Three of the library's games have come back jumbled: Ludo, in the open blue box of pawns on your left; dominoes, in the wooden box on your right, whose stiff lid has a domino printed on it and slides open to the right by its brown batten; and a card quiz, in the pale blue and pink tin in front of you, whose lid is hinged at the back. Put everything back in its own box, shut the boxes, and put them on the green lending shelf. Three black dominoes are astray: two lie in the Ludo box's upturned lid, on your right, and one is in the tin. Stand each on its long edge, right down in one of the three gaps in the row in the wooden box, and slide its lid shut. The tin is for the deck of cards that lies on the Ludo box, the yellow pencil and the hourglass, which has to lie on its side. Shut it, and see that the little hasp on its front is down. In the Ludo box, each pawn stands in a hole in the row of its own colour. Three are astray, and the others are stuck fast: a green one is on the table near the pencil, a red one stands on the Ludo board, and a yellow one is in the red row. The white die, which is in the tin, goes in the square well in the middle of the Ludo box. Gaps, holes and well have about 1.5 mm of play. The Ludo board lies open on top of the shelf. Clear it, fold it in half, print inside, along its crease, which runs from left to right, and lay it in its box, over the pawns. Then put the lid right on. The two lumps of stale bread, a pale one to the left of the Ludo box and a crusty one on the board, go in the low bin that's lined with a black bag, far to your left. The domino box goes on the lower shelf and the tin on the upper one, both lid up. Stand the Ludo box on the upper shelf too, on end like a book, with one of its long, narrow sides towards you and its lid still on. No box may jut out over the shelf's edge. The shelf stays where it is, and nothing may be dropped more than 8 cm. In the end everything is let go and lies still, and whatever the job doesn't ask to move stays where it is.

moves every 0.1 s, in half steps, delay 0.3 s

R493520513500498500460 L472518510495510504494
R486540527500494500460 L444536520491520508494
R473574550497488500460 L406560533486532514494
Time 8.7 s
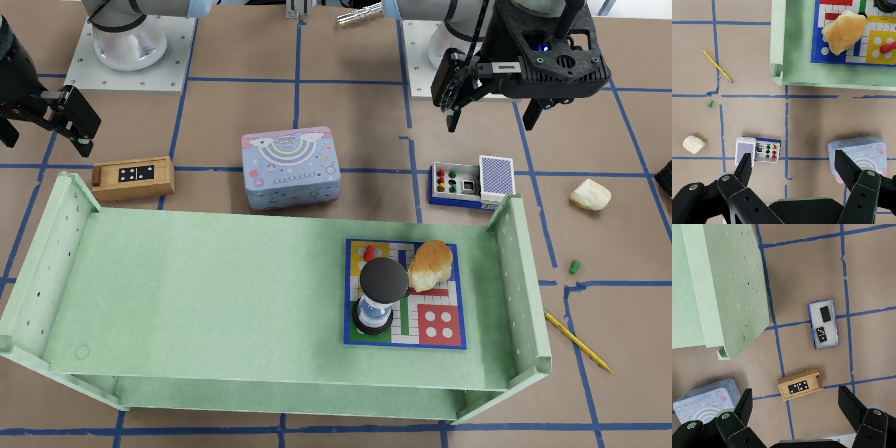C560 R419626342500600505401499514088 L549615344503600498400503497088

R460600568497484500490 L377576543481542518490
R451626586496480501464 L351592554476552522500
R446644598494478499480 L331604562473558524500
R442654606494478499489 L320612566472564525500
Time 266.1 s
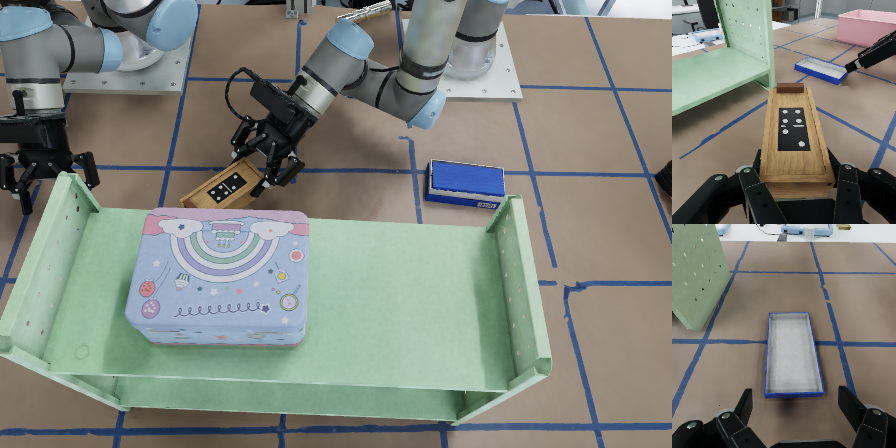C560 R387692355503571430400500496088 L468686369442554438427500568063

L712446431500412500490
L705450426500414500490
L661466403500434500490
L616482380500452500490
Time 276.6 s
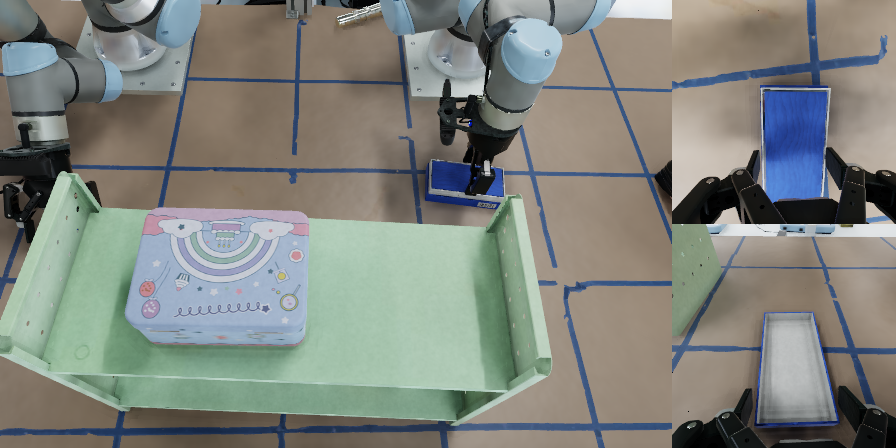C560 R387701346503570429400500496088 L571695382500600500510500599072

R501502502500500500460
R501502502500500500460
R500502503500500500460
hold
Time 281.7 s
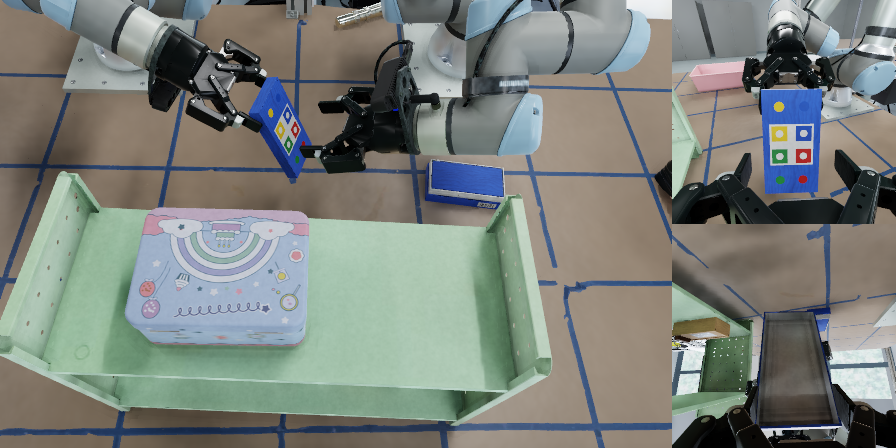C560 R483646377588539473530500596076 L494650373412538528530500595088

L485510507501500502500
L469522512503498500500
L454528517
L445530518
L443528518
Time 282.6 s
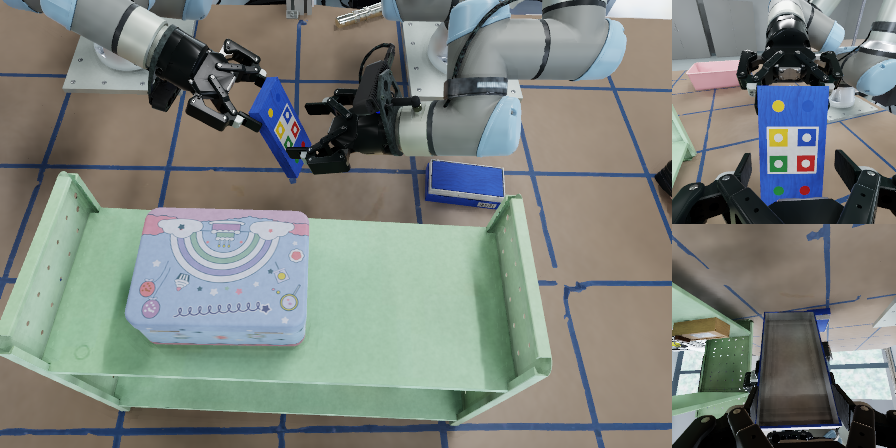C560 R482646377588540473530500596076 L488654376412538527529499596088

L491502502501500502460
L496502501501500502460
hold
L497500500500500500460
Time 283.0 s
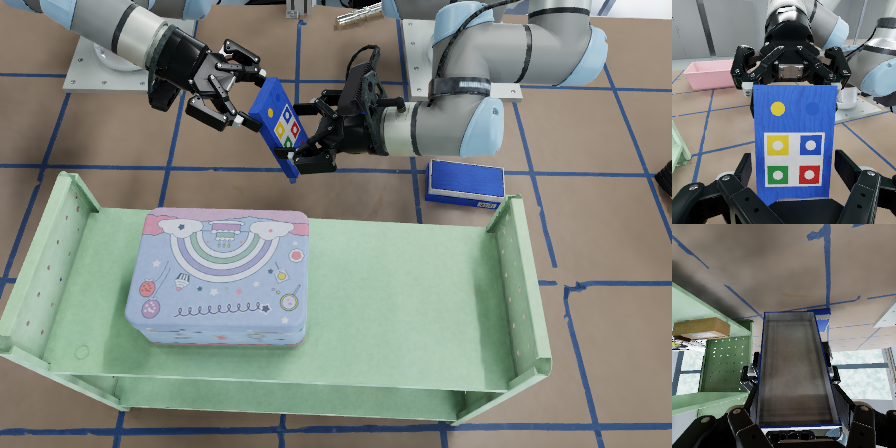C560 R482646377588540473530500596076 L484656377411538527529499596088

L498500501500500500460
L500500500500500500460
L500500500500500500460
hold
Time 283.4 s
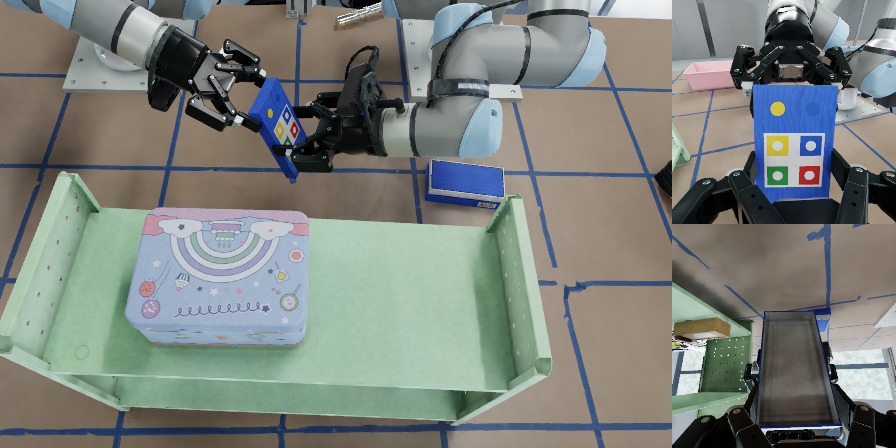C560 R482646377588540473530500595076 L483656377411537527529498596076

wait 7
R501500502500500500514
R501500502500500500512
R501500502500500500512
R500500500500500500512
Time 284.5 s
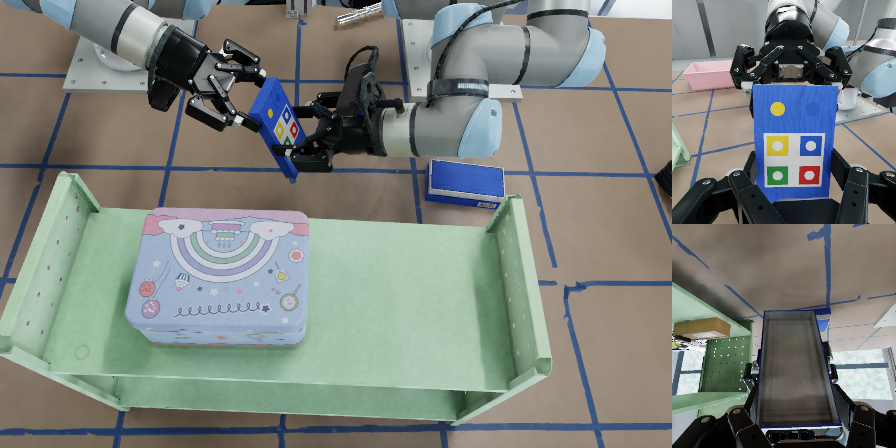C560 R482646377588540473530500595076 L483656377411537528529498596076

R498502501501500502510
R498502501
hold
hold
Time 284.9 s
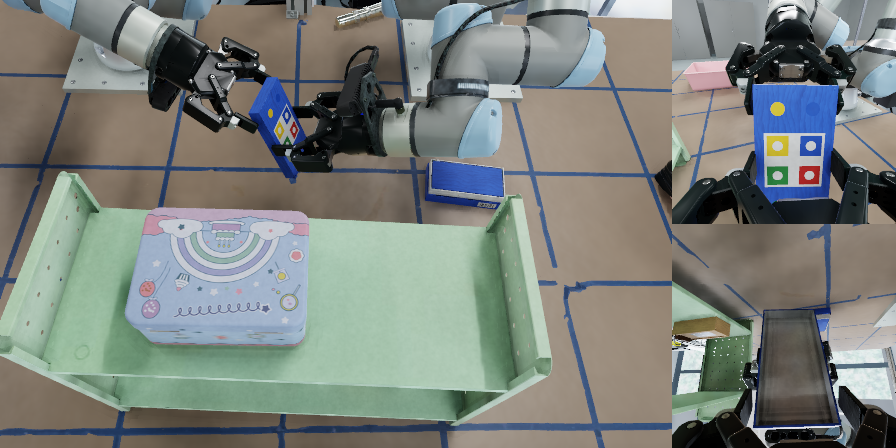C560 R483646377588539473530500595088 L483656377411537528529498596076

hold
hold
hold
hold
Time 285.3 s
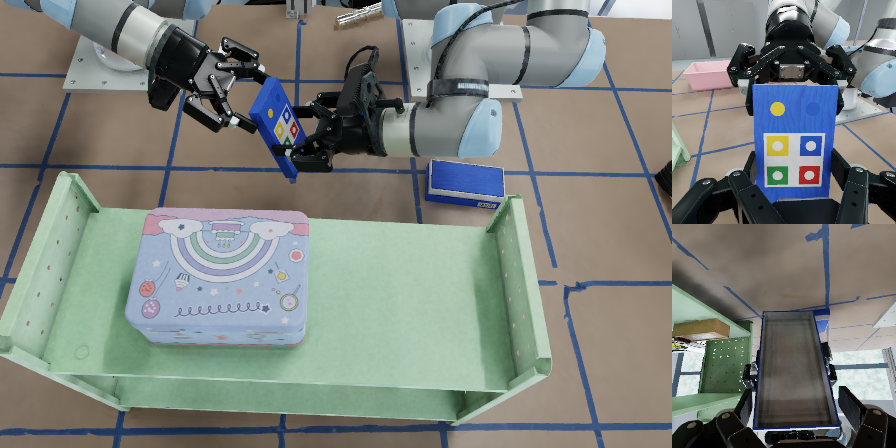C560 R482646378587540473530500595088 L483656377411537528529498596076

R477488506
R453478515
R434468520 L525494495500498497490
R424464523 L551490490498498494490
R440472521 L596508492495496478490
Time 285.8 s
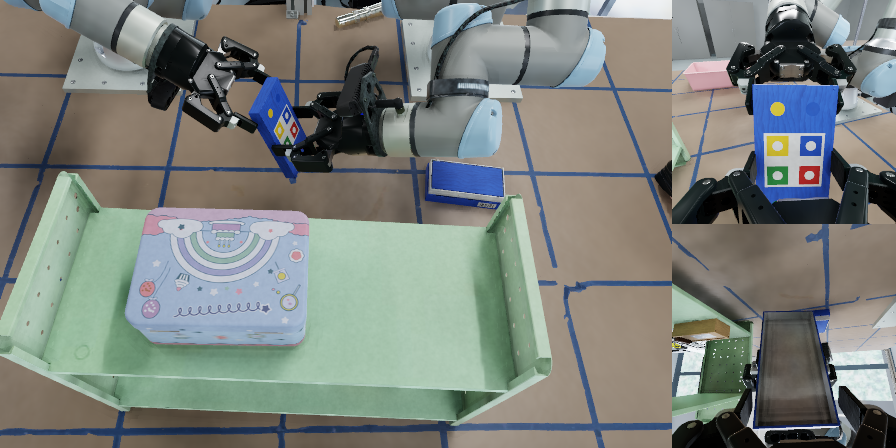C560 R482646378587541473530500596088 L483656377411537528529498596076

R459480516 L634526497491496464490
R476488509 L669548502488494448490
R488494504 L690564509487492436490
R496498501 L704572510485490430490
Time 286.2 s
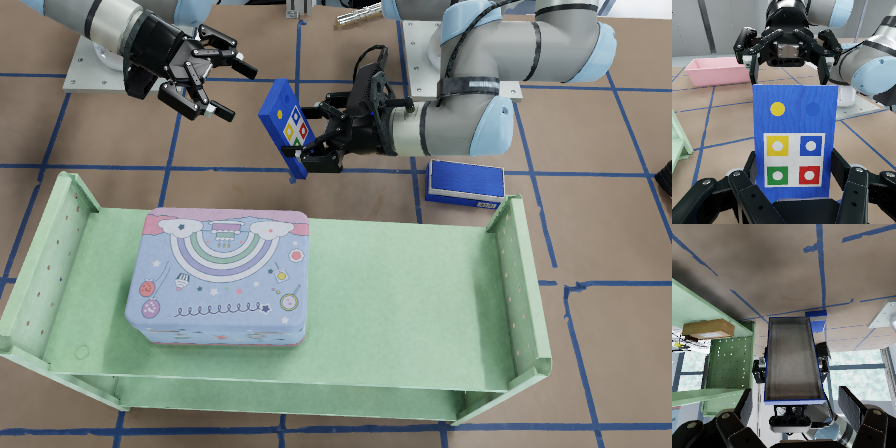C560 R474642380587541473530500596088 L489656376412540527528498596076

L712576511484490426490
L717578510484488423490
L719578510484488423490
L719578510484488423490
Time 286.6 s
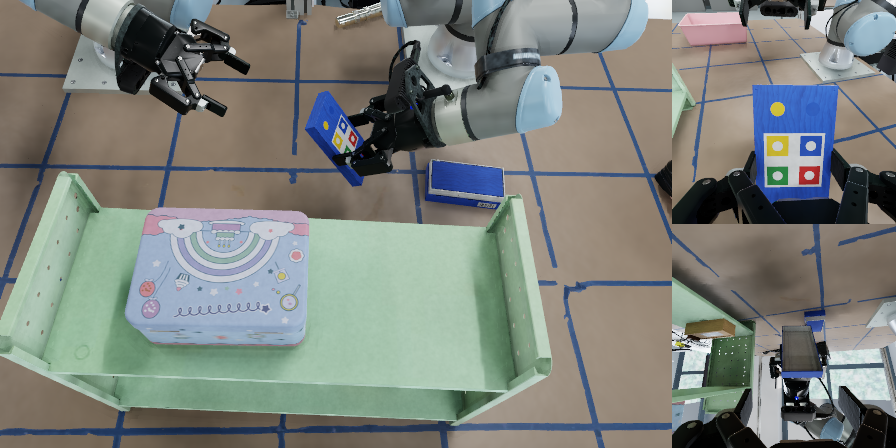C560 R472641381587540473530500596088 L510663377424562522525497597076

L719578510484490423490
L719576510484490423490
L721576512484490423490
L709570511485490427490
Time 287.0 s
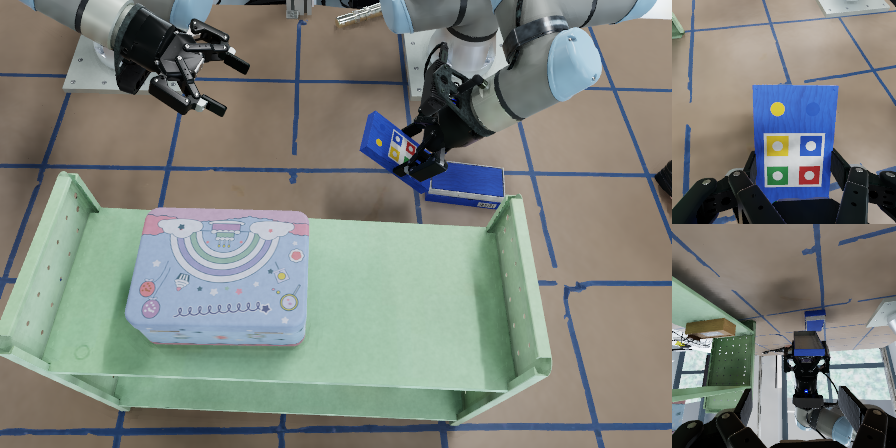C560 R471641381587540473530500595088 L536673378447584514520496598076

L697566511484490433490
L667556509486492442490
L643546508488492450490
L600532506492496465490
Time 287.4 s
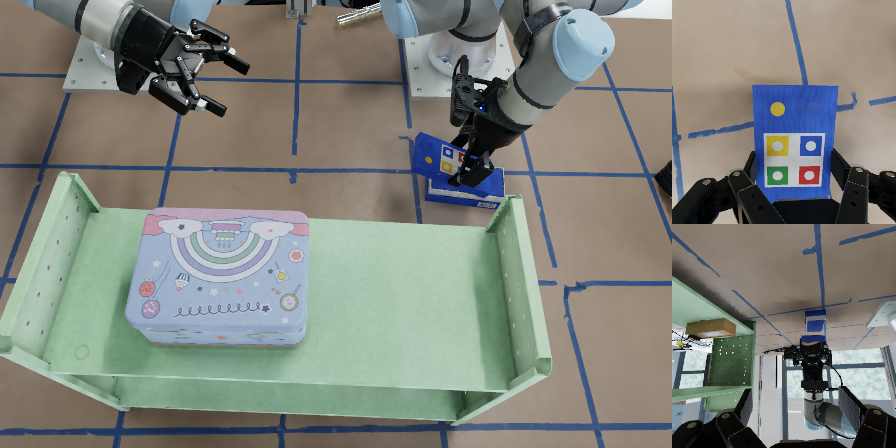C560 R471641381587540473530500595088 L562682379475597506515497599076

L563520505495496478490
L535512505498498488490
L517506502
L507504502
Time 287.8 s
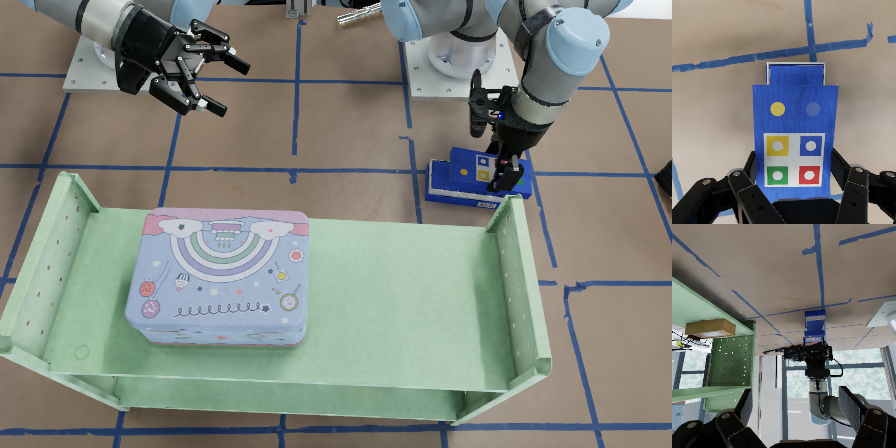C560 R472641381587540473530500595088 L580688380497600501511500599076

hold
hold
hold
hold
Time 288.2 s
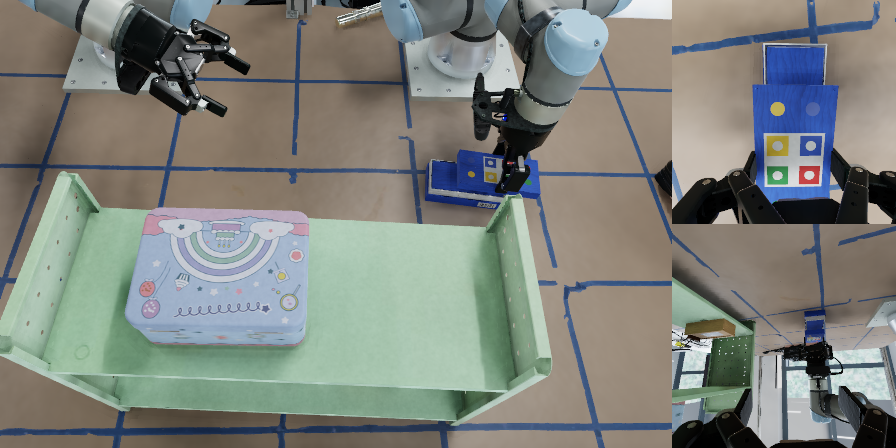C560 R472641381587540473530500595088 L583689380500600500511500599076

hold
L480498504493500498490
L462496507486500496490
L443494513478498492490
L430492515474498490490
L432498514474498490490
L439506513477498490490
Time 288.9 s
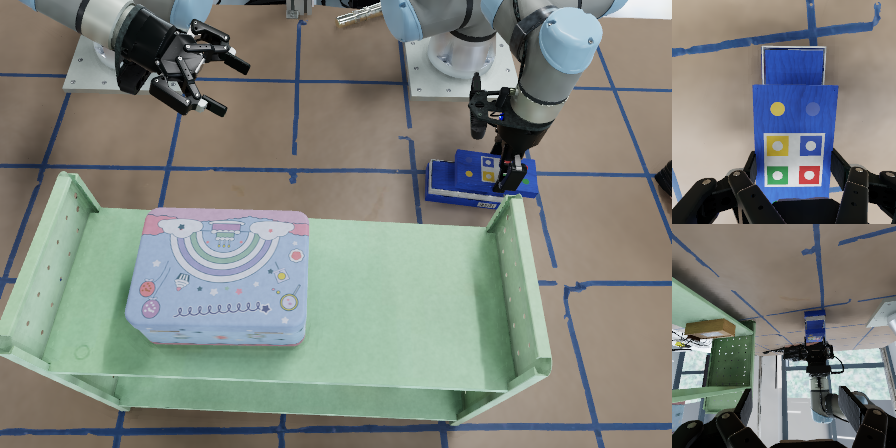C560 R472641381587540473530500595088 L582689381501600498511502599076

L456514510484500493490
L471520505489500496490
L484520503493500498490
L491520502
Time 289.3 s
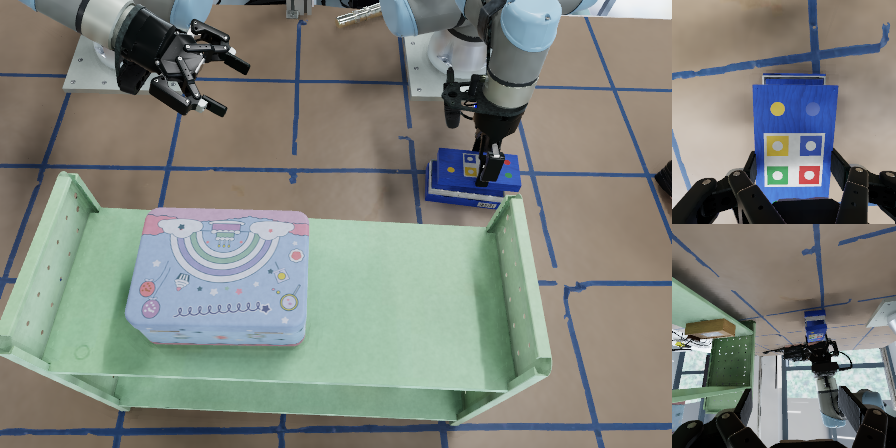C560 R472641381587540473530500595088 L574689382505599488510511599076

L499514498
L502508496
L505504493
L507502492
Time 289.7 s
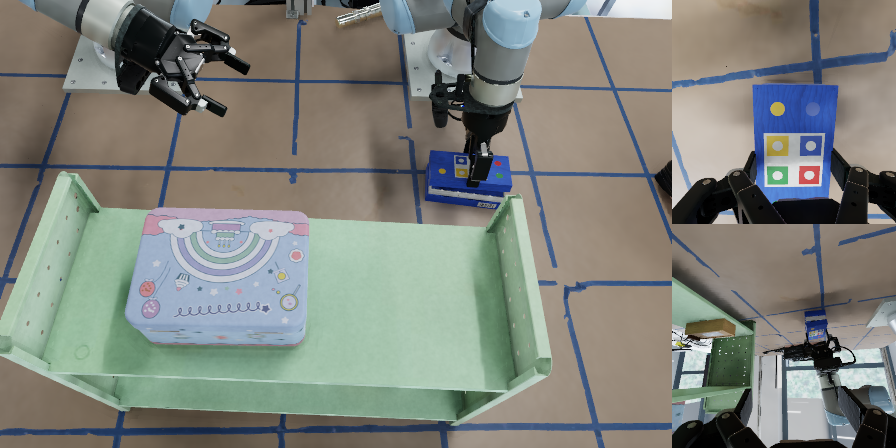C560 R472641381587540473530500595088 L571692383506599484510515598076

L505500493
L504500492
L502502493503500503490
L502504493505502506490
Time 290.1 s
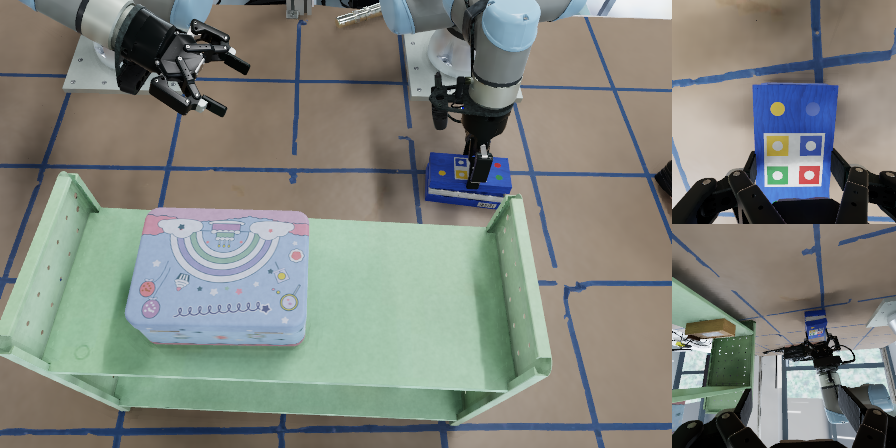C560 R472641381587540473530500595088 L571693383507599484510515598076

L501506494508502509490
L502508496510502510490
L502506496513500507490
L502506496515500503490
